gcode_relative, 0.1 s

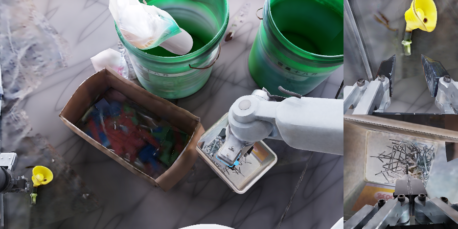R 300 -243 130, 0 1 -100, 76 65 1, 1. L 337 350 103, 0 0 -100, -21 -98 0, 33. Camera 103 -26 1188, 31 -7 -95, -24 -97 0

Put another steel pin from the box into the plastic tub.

T1 G91 G1 X-3.8 Y-4.0 Z-15.4 A0.0 B0.0 C0.0 S0.0
T2 G91 G1 X0.0 Y0.0 Z0.0 A0.0 B0.0 C0.0 S31.6
